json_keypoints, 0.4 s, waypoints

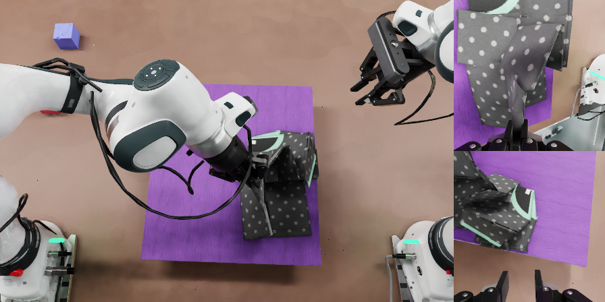R 302 -280 303, -8 43 -90, 98 19 0, 32. L 111 -43 267, -22 -46 -86, -4 -88 48, 12. Camera -96 7 1032, 34 1 -94, 0 -100 -1
{"right": {"points": [311.7, -331.3, 410.8, 276.4, -284.4, 302.9, 327.5, -274.6, 303.0]}, "left": {"points": [137.5, 12.3, 370.3, 110.1, -56.7, 274.7, 111.4, -28.9, 259.5]}}

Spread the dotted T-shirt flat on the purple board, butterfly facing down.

{"right": {"points": [311.5, -331.5, 410.7, 276.4, -284.4, 302.9, 327.2, -274.7, 303.0]}, "left": {"points": [124.2, 110.4, 385.9, 92.7, 42.3, 291.7, 93.6, 59.5, 281.1]}}
